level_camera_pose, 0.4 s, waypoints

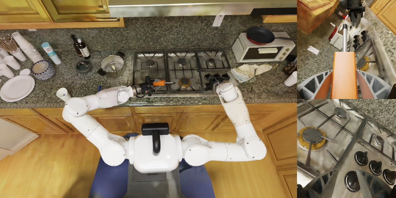R 438 950 678, -4 66 75, 82 -41 40, 31. L 63 905 644, 89 19 42, 11 81 -58, 35. Camera 1092, -1 87 49, 100 2 0
R610738420496566575582459540031 L516726411589519542511581442035

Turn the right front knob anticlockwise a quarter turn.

R634747428516586549595473517031 L524728417586522547486597480021
